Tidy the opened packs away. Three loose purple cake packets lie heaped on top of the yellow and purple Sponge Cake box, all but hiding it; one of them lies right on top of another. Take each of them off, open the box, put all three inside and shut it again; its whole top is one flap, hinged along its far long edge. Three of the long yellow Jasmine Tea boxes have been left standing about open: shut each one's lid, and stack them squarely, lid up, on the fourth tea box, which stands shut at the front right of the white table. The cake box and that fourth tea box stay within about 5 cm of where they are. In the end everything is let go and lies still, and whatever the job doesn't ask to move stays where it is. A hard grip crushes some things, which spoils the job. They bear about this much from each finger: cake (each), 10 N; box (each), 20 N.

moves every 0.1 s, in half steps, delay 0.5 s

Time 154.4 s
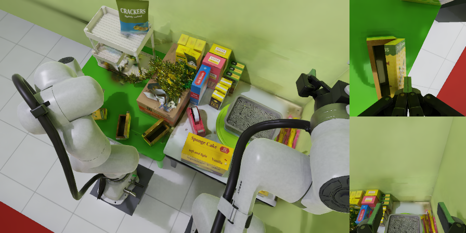C567 R598626328539542582590501456091e525671192 L388795375501595469504469405000e426648320

hold
hold
hold
hold
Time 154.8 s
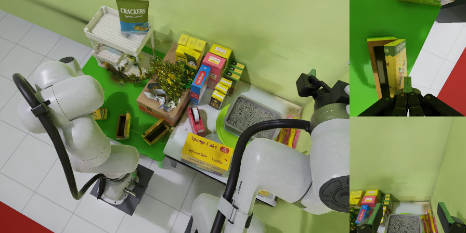C567 R598626328539542582590501456091e525671192 L388795375501595469504469405000e426648321

L501500504507502502500
L501502508513502501500
L500504517527502503500
L502508521537504501500
L506510517539502500500
L509510512536502499500
L511512511532500499500
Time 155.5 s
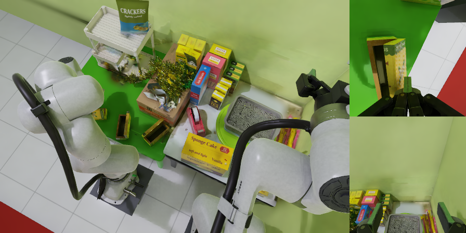C567 R598626328539542582590501456091e525671192 L388795375501595470503470405000e426648320

L511514513530500499500
L510512509522500500500
L508514505517500500500
L506514504513500501500
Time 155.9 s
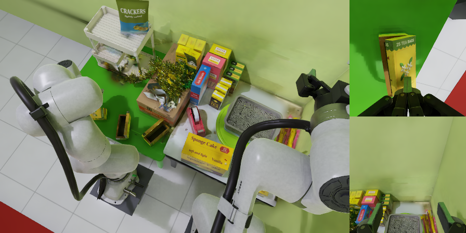C567 R598626328539542582590501456091e525671192 L387797379499598482502482402000e426648319

L505518507513500501500
L504522505509500501500
L504524505507500502500
L505526507
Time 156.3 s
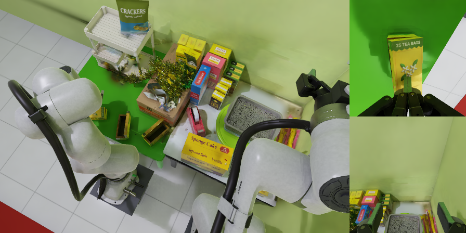C567 R598626328539542582590501456091e525671192 L387799382500600494502494400000e425647317

L507522506
L506516504
L505512502
L503508503
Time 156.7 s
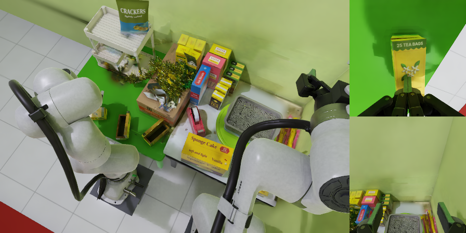C567 R598626328539542582590501456091e525671192 L387800383501600499503499400000e425648319

L503506503
L503506503
L504506500
L503506497
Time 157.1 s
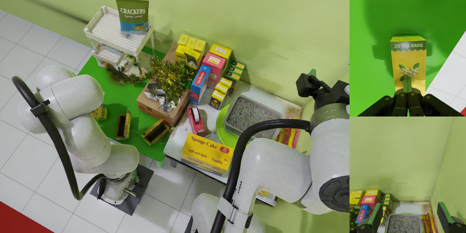C567 R598626328539542582590501456091e525671192 L387802383501600499503499400000e426648321

L502506495
L502506495
L502506495
L502506495
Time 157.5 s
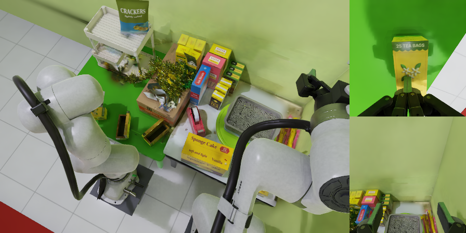C567 R598626328539542582590501456091e525671192 L388802384500600500502500400000e426648321

L502506495
L502498495
L502490495
L502490493500500500540
L499490492500500500540
L498492490498500501540
L498492488498500501540
L495492487498500501540
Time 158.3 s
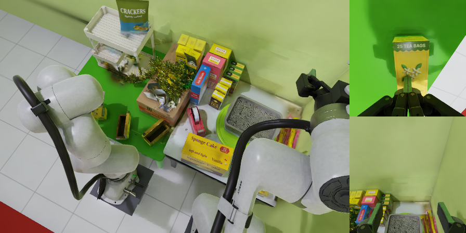C567 R598626328539542582590501456091e525671192 L388802384500600500502500400000e426648321

L495492487498500501540
L495492487498500501540
L495492487500500500538
L495508487500500500528
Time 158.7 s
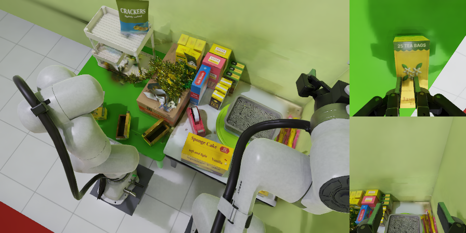C567 R598626328539542582590501456091e525671192 L387802384500600500502500400034e426648321

L498522488500502500517
L498536490500500500508
L499548492
L500548496
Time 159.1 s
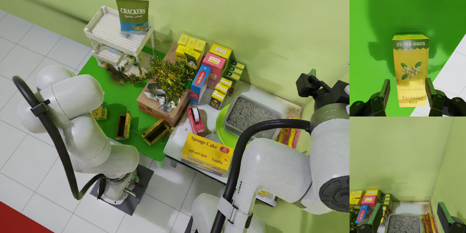C567 R598626328539542582590501456091e525671192 L387802384499600500503500400073e426648322

L497546497
L493534498
L490524502
L489512504
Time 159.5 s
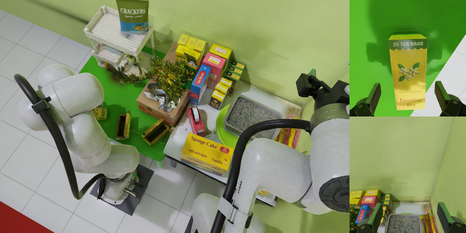C567 R598626328539542582590501456091e525671192 L387805383500600501503501400091e426650325

L490504508
L490498508500500500463
L490496508500500500463
L492496507502500499467
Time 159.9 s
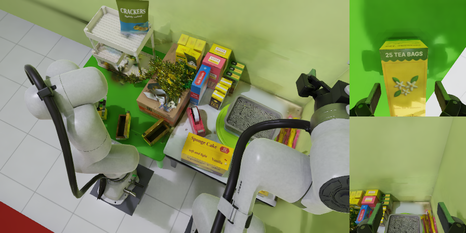C567 R598626328539542582590501456091e525671192 L388812381499600500502500400091e426652332

L491496505500500500478
L493498505500500500488
L496498501
hold
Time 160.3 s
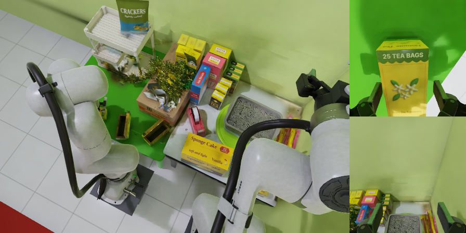C567 R598626328539542582590501456091e525671192 L387813382499600500502500400077e426653334

hold
hold
hold
hold
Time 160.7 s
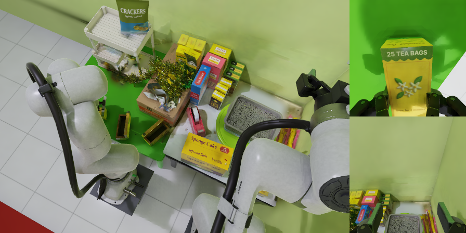C567 R598626328539542582590501456091e525671192 L386812382499600500503500400054e426653334

hold
hold
hold
hold
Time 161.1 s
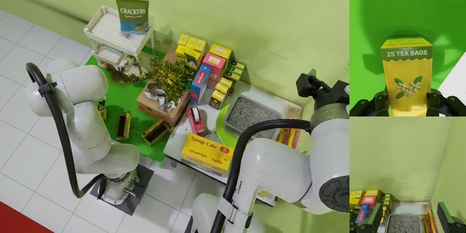C567 R598626328539542582590501456091e525671192 L386812382499600500502500400054e426653334

L503482501
L503466501
L505446502
L510430505
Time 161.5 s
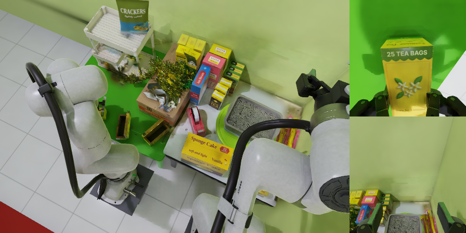C567 R598626328539542582590501456091e525671192 L386812382499600500502500400054e426653334

L525410510
L537394514505498496500
L549380516505498496500
L556370517507498495500
L554378518507498495500
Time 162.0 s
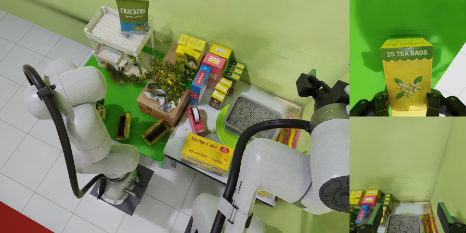C567 R598626328539542582590501456091e525671192 L385808382498600498501498400054e426651328

L551388517505498496500
L540426510
L530458506
L520484503
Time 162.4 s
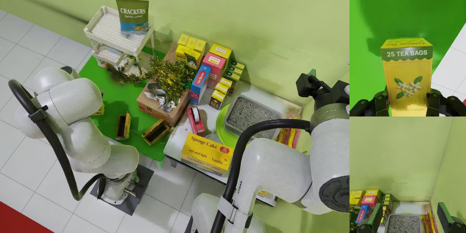C567 R598626328539542582590501456091e525671192 L387796384497600497501497400054e426647315

L515496501
L515500501
L513500501
L513500501
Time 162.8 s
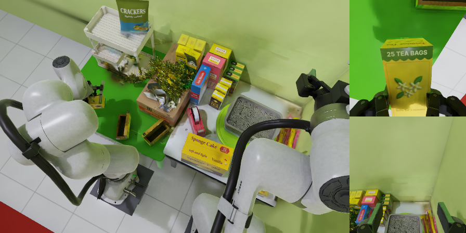C567 R598626328539542582590501456091e525671192 L392780387499600500502500400054e426646299

L511500502
L509500501
L506500500
L504500499
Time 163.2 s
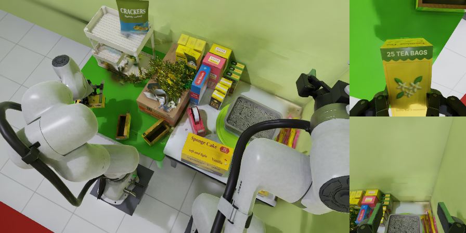C567 R598626328539542582590501456091e525671192 L392780387499600499503499400054e426646297

hold
hold
hold
hold
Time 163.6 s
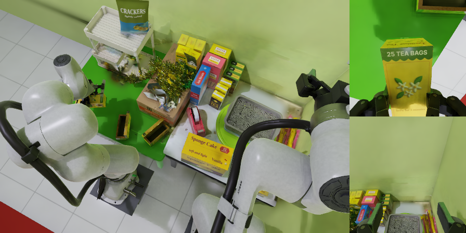C567 R598626328539542582590501456091e525671192 L394780387499600499502499400054e426646297

hold
hold
hold
hold
hold
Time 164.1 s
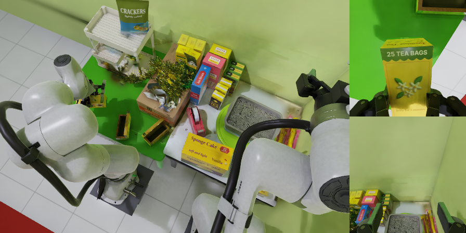C567 R598626328539542582590501456091e525671192 L394780387499600499502499400054e426646296

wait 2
L522488500
L541478501502498499500
L564462499500496500500
L580452497500494500500
L587446497500494500500
L565458497
L564460495503494501500
L568460493500494500500
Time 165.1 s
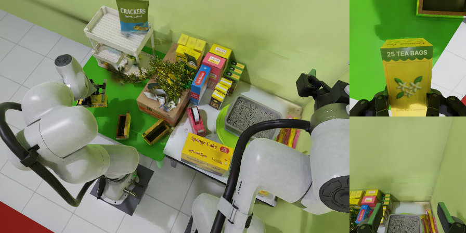C567 R598626328539542582590501456091e525671192 L397779387500600500503500400054e426646294

L581456495500494500500
L570462497
L577462494501492497500
L581464488501490497500
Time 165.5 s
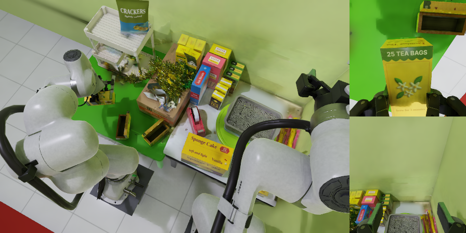C567 R598626328539542582590501456091e525671192 L409771387500600500506500400054e427647286

L593462486499490498500
L579470487499492498500
L580472485499490496500
L585476481500488496500
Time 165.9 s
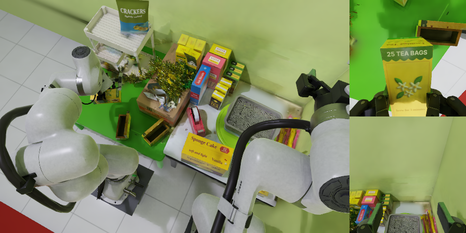C567 R598626328539542582590501456091e525671192 L417766387498600500507500400054e428648280

L594476477500488496500e492512469
L579480478499490498500e490510474
L580484474499490498500
L585486470499488496500
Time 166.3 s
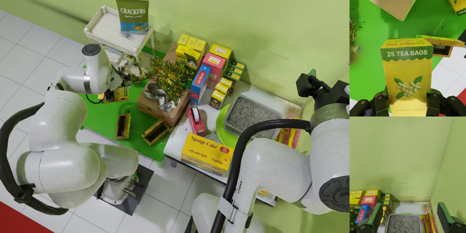C567 R598626328539542582590501456091e525671192 L430761386498600500512500401054e428649275

L593488464499486496500
L578490470499488496500
L580494467499488498500
L582496462499486498500
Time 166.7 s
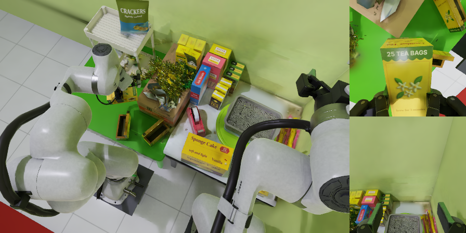C567 R598626328539542582590501456091e525671192 L440758383498600500516501401054e427651271

L591498457499484498500
L576498463499488498500
L577498462499488496500
L581500460499486496500
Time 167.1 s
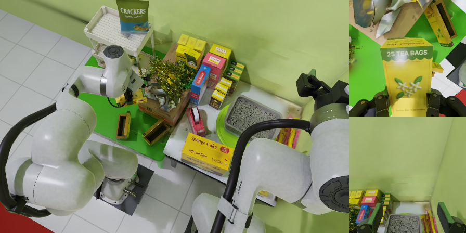C567 R598626328539542582590501456091e525671192 L451756379498600500522501402054e425652268

L590500455499484496500
L576502463499486498500
L577502460499486498500e494500502
L581502459497486497500e496498506
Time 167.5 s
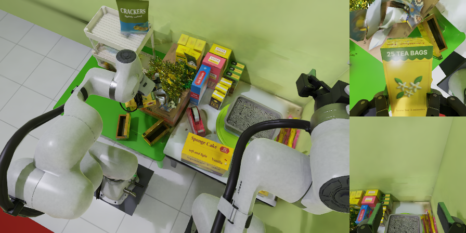C567 R598626328539542582590501456091e525671192 L462755374498600501528501404054e425653266

L589502453497484497500
L575502461497488497500
L577500462497488499500
L584498462497486497500
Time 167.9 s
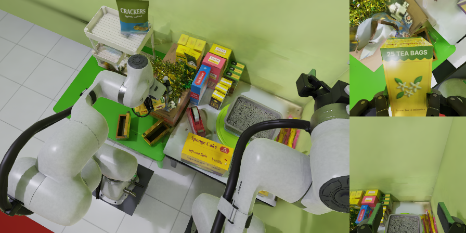C567 R598626328539542582590501456091e525671192 L473755369498600501534502406054e424654264

L598498458497484497500
L584498468497488497500
L588498466497488497500
L593500464495488498500
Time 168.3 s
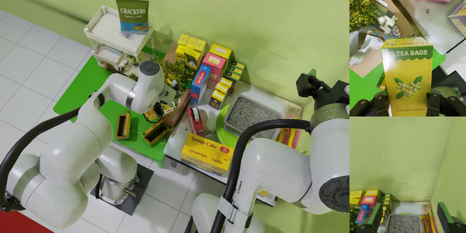C567 R598626328539542582590501456091e525671192 L483755362498600501540502409054e422654264

L604502458495486498500
L592504467495488498500
L594504466495488498500
L600506464494486496500
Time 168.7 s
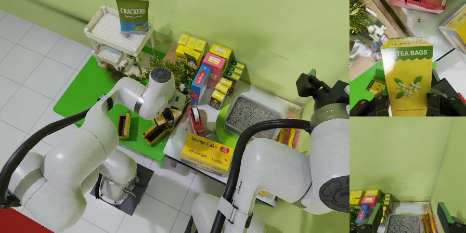C567 R598626328539542582590501456091e525671192 L493755356499600502546502411054e423654264

L608506459494486496500e537474552
L596506465494490496500e534476549
L599506462494488496500
L603508461496488495500
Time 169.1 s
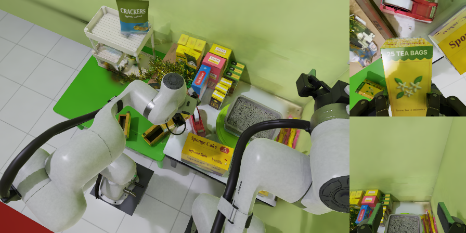C567 R598626328539542582590501456091e525671192 L503755350498600502552503414054e424653266

L614510456496486495500
L599510462495488493500
L602510459493488494500
L605510456493488494500
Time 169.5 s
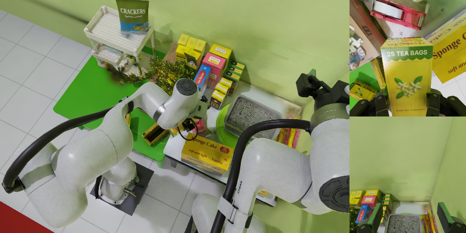C567 R598626328539542582590501456091e525671192 L513754344497600502557503418054e427651269

L614510450493486494500
L600508460492490495500
L602510459492488495500
L605510460492488495500
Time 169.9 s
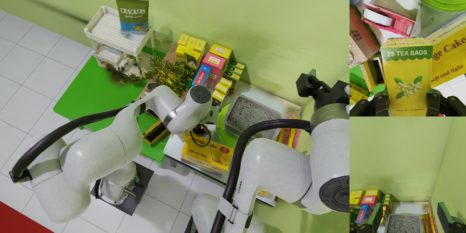C567 R598626328539542582590501456091e525671192 L523755339497600503562504421054e431650273

L612510457493486494500
L597510467494490496500
L599508467494490496500
L602508465494488496500
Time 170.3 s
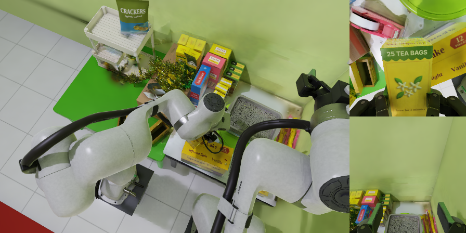C567 R598626328539542582590501456091e525671192 L533755333497600503566504425054e435649276

L611508460496486495500
L599508467494490496500
L603508463492490495500e564498595
L607508461492488495500
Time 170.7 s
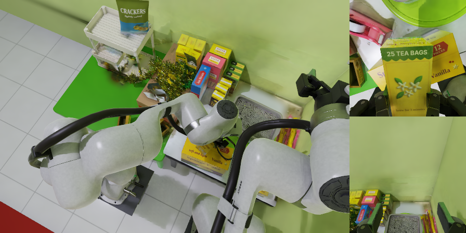C567 R598626328539542582590501456091e525671192 L543755326498600502570503429054e440647281

L617508453492486495500
L602508454490490495500
L606510447487490494500
L608510446487488494500
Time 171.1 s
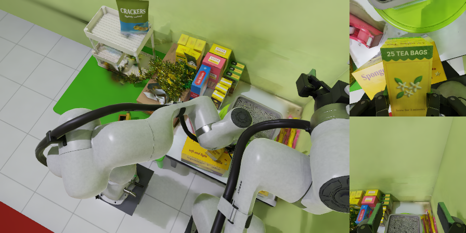C567 R598626328539542582590501456091e525671192 L554756320497600504575504433054e447647289

L615510441490488495500
L598508448488490496500
L597516446487490499500
L598522448487488499500
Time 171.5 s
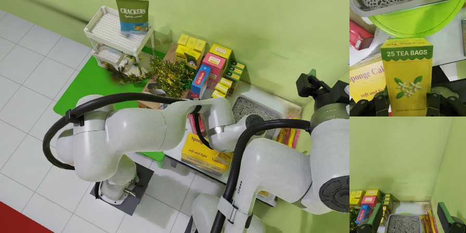C567 R598626328539542582590501456091e525671192 L565756315498600505578505438054e454647299

L602526446489488500500
L605536445489488500500
L605544445487488501500
L590542455487490501500
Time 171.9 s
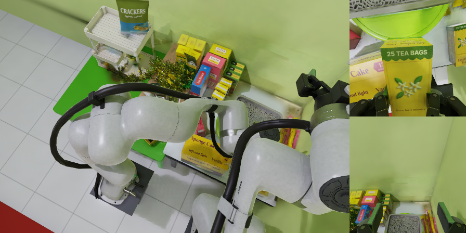C567 R598626328539542582590501456091e525671192 L575757310499600505581503442054e462650308

L588552460490490502500
L588558462490490502500
L579552466492490501500
L580558463492490501500
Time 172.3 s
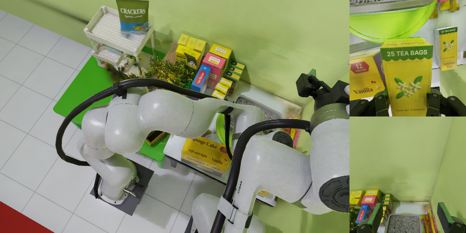C567 R598626328539542582590501456091e525671192 L587761302500600504585502447054e473656315

L582562462492490501500
L573556468492492501500
L574560465492492501500
L571560468494492500500
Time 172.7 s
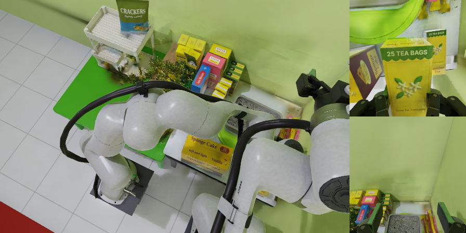C567 R598626328539542582590501456091e525671192 L596768297500600503587502451054e484663318

L565554473494492500500
L556550479494494500500
L547546484494494500500
L537544490494496500500
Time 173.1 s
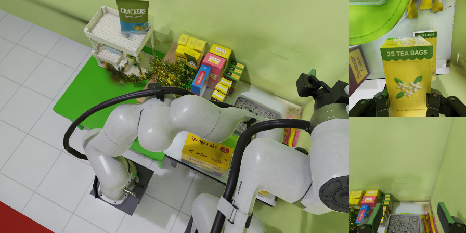C567 R598626328539542582590501456091e525671192 L603775292499600502589502454054e492671318

L530542495494496500500
L524536495
L522534496
L522530496
